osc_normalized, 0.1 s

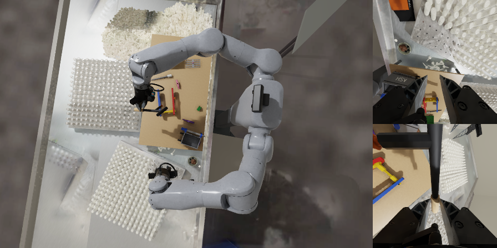R 582 62 278, 14 65 -74, 45 62 64, 18. L 435 351 230, 5 -25 -97, 98 18 0, 26. Camera 334 175 1167, 1 -7 -100, -99 -10 0

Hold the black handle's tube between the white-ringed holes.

[-0.059, -0.067, 0.023, 0.190, 0.106, -0.054, 1.00, 0.000, 0.000, 0.000, 0.000, 0.000, 0.000, 0.34]
